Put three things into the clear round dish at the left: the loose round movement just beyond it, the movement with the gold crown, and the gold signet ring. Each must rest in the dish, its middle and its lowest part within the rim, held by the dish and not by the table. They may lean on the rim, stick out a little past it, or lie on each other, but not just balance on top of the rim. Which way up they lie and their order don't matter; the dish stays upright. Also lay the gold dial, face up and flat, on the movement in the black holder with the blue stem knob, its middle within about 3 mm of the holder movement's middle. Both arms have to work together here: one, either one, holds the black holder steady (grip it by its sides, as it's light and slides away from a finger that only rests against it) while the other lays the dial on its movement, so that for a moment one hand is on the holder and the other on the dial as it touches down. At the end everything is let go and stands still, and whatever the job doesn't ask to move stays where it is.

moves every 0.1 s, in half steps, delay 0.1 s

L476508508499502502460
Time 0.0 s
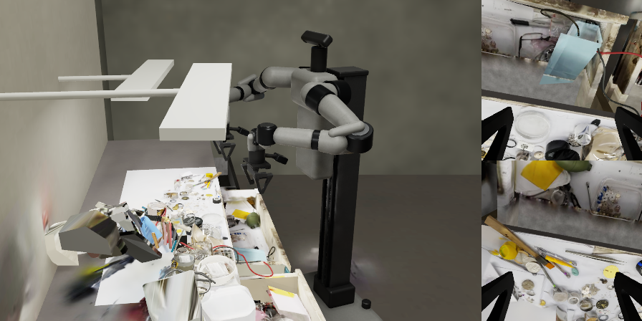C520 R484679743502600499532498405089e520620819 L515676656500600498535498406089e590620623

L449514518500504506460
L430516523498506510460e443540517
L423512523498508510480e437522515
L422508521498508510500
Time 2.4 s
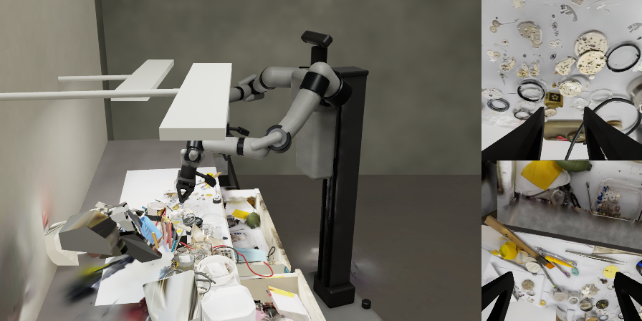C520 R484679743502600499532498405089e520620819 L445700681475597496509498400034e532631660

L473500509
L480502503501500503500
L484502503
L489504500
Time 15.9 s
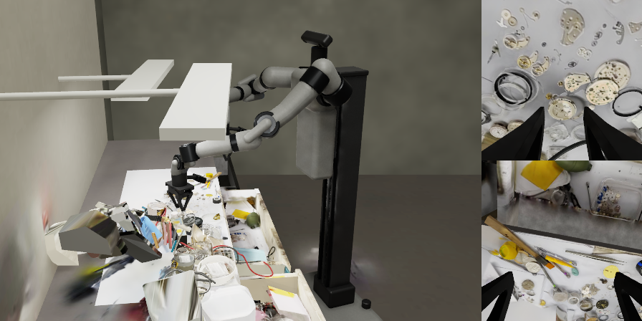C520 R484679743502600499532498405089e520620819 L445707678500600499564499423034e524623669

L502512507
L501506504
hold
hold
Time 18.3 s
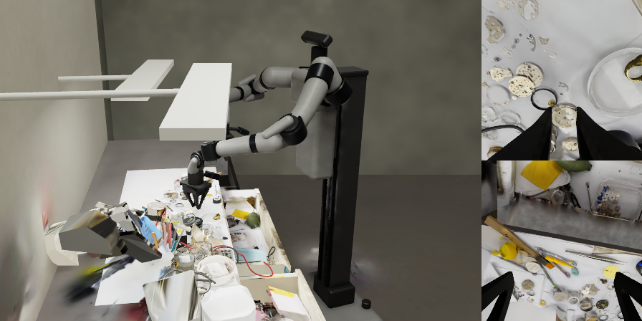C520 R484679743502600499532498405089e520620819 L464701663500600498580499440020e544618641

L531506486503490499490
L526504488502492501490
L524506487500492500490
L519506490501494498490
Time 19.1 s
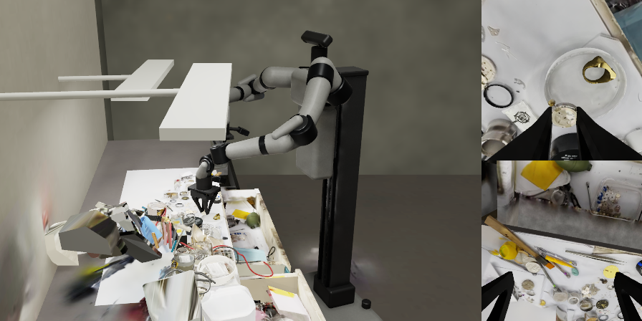C520 R484679743502600499532498405089e520620819 L470702659501600499584499446020e550617636

L505514504
L503514503
L503514503
L503510503
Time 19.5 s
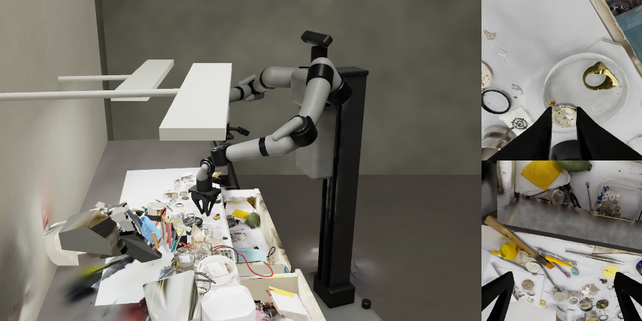C520 R484679743502600499532498405089e520620819 L470704659501600499584499446020e550618636

L503504503
hold
hold
hold
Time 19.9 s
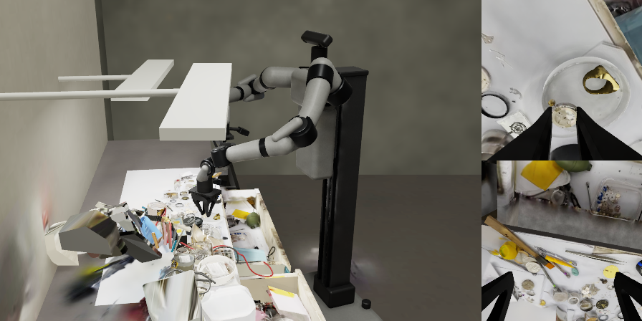C520 R484679743502600499532498405089e520620819 L470705660501600500584499446020e550618636

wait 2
L500506500
L500512500
L500514500
L503516503
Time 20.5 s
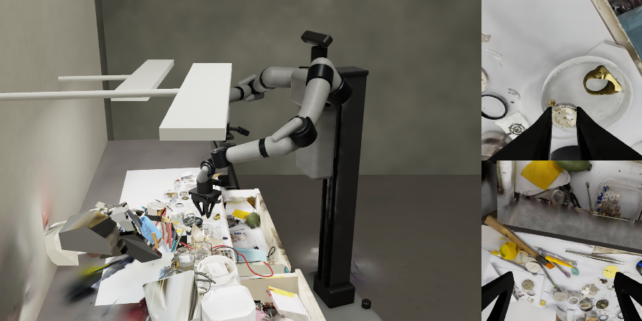C520 R484679743502600499532498405089e520620819 L470706659501600499584499446020e550618637

L502514505502500501514
L502512505502500501509
L505512504503498499508
L507514505
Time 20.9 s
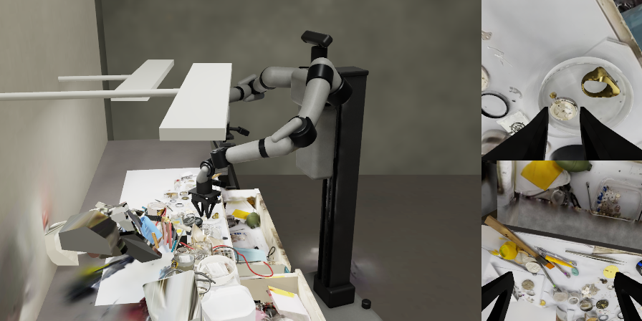C520 R484679743502600499532498405089e520620819 L469706659500600499584500446027e549618637

L507514505
L507514505
L507506505
L509500505
L508478503
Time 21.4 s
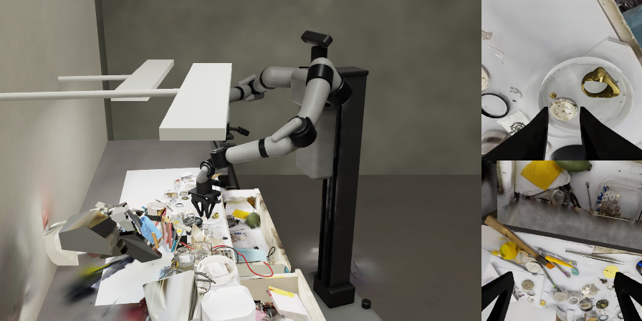C520 R484679743502600499532498405089e520620819 L469705659500600499584500446027e550618636

L504456506500498500500
L472458483491490507478
L445468465484482515478
L436486460481480517490
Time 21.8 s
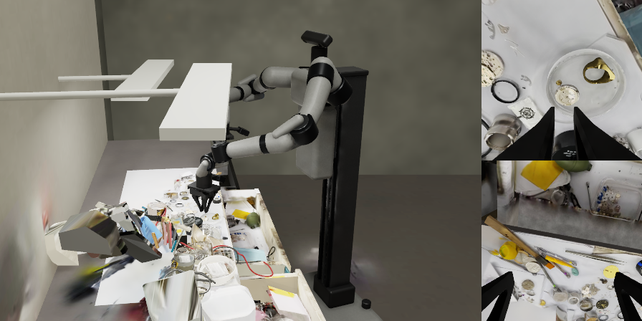C520 R484679743502600499532498405089e520620819 L465699657495600494587501451000e549616636

L440494467484482515505
L448496474487486512505
L456496480490488511505
L464498483492488510505
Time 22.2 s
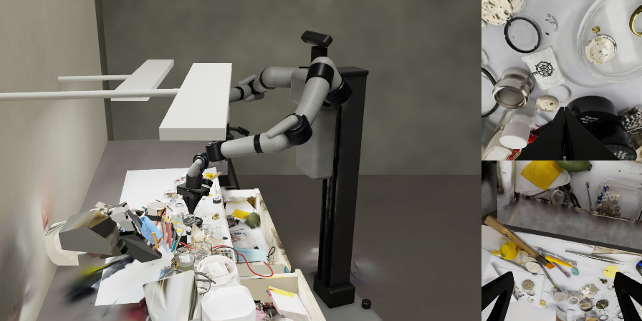C520 R484679743502600499532498405089e520620819 L456699651488598483591504459000e545617639

L469496485492490510505
L475498487493492508505
L480500491496492505505
L486500493497494503505
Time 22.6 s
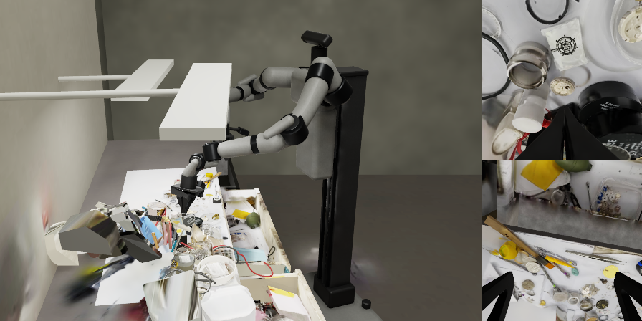C520 R484679743502600499532498405089e520620819 L451699648485596478593507464000e543618642

L489502494499496504505
L492508497499498502505e501516504
L495510496500498500505e501516504
L500514500501498498505
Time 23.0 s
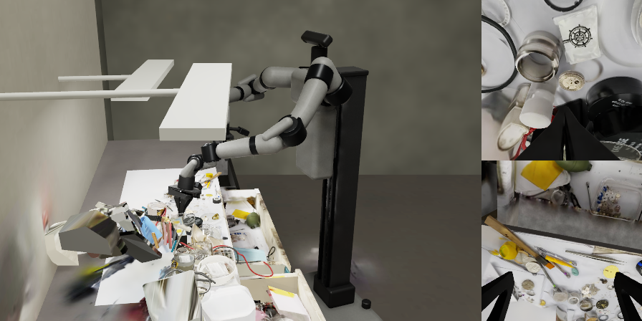C520 R484679743502600499532498405089e520620819 L448699647482596477593509465000e542620643

L502514501501500498505
L501510498500500500505
L501504498500500500505
L498500499500498500505
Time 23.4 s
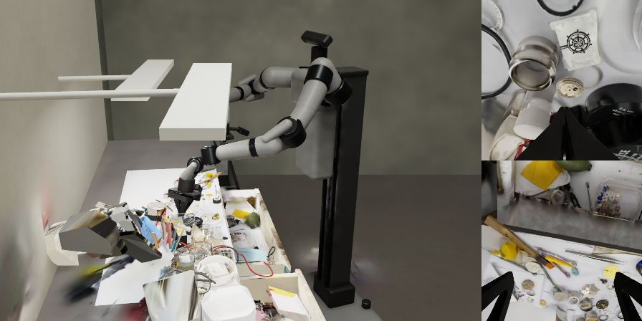C520 R484679743502600499532498405089e520620819 L449702647483596477593508465000e542621643

L498500499500498500505
L498500499500500500505
L499500497500498500505
L501500498500498500505
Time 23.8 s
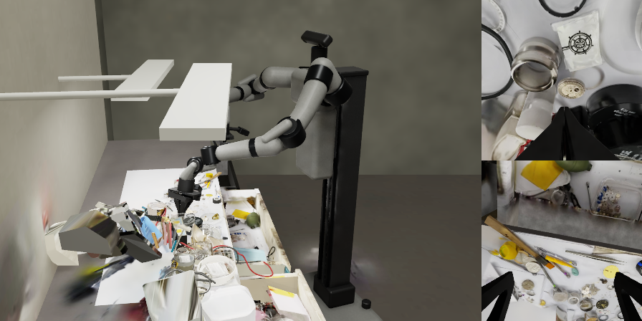C520 R484679743502600499532498405089e520620819 L449701647483596477594508465000e542621644

L500500500501500498505
L500500500500500500505
L500500500500500500505
L502500501500500500505
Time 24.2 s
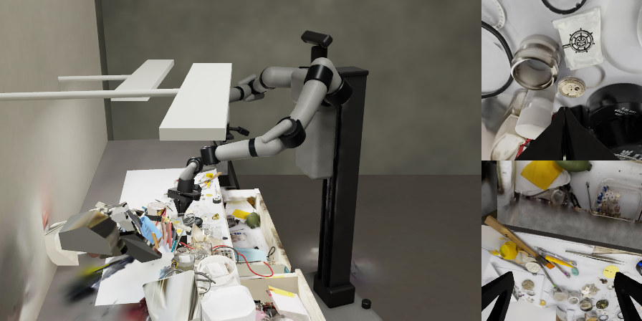C520 R484679743502600499532498405089e520620819 L449701647483596477594508466000e542621644

L499500502500500500505
L500508500500504500505
L501516498500508500505
L501520496500508500505
L501514498501504498505
L498510499502504501505
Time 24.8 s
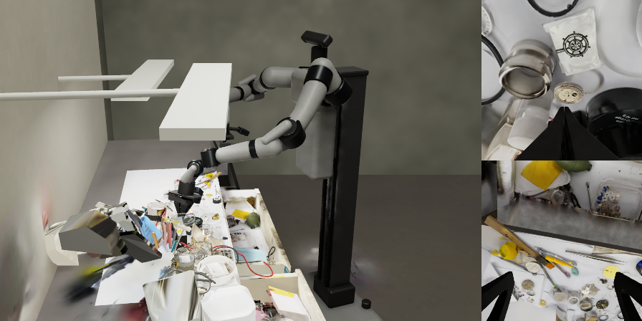C520 R484679743502600499532498405089e520620819 L449705647483596477592507462000e542622644

L496508501502506501505
L499512497500506500505
L499512496500504500505
L498510499500504500505
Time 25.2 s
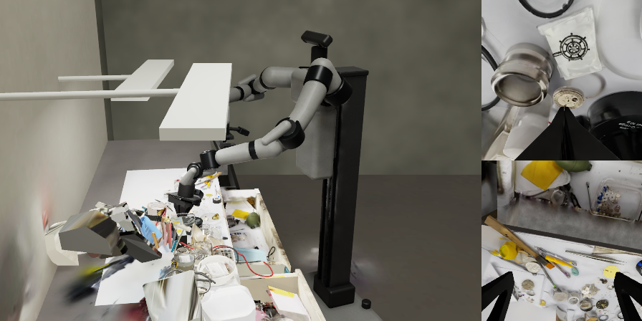C520 R484679743502600499532498405089e520620819 L449706646482596478591508459000e541622645

L498508499500504500505
L499504502500502500505
L500502500502502501505
L500502500500500500505
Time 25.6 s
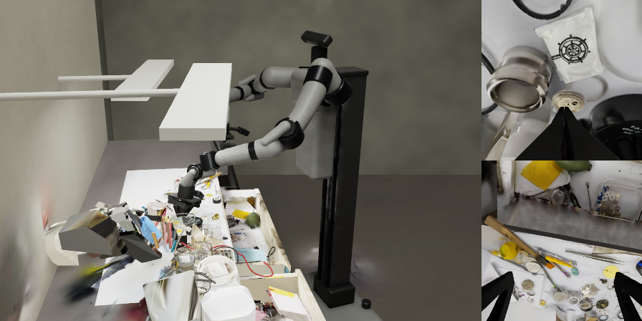C520 R484679743502600499532498405089e520620819 L448707646481596478590508458000e541623645

L502502501500500500505
L503502499500500500505
L501502498500500500505
L500506500500500500505
L500510500500500500505
L509510499501500498505
L516510502501500498505
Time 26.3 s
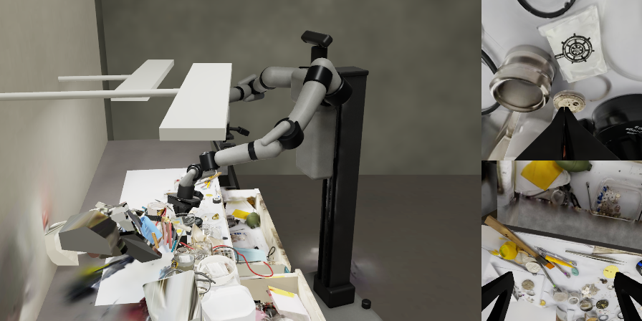C520 R484679743502600499532498405089e520620819 L448707646481596478590508458000e541623645

L521508506501500498505
L523508506501500498505
L523508506503500499505
L522508504503498499505
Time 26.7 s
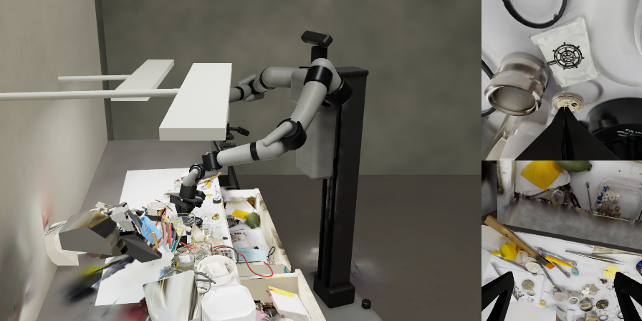C520 R484679743502600499532498405089e520620819 L450707647480595478590509457000e543623643

L522508504501498498505
L519508505501500498505
L518508504501500496505
L518508504503498497505
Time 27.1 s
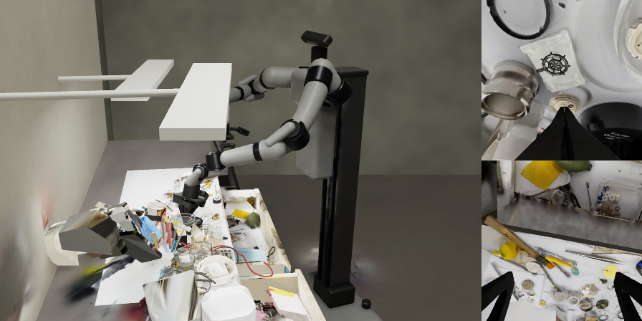C520 R484679743502600499532498405089e520620819 L452707648479595478590509457000e545623642

L519508505501498496505
L519508505501500496505
L516508504501500496505
L514508503501498498505
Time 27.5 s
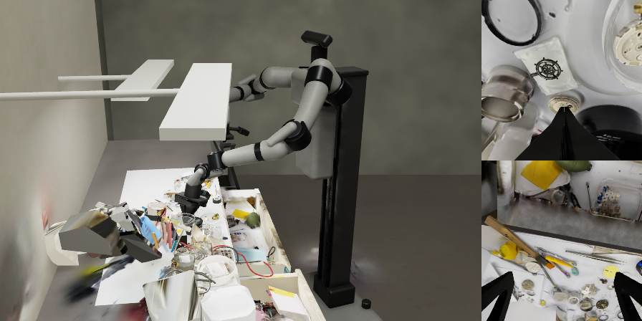C520 R484679743502600499532498405089e520620819 L454707648479595478590509457000e546622641

L512508502501498498505
L509508503501500496505
L509508503501500496505
L508508503501500496505
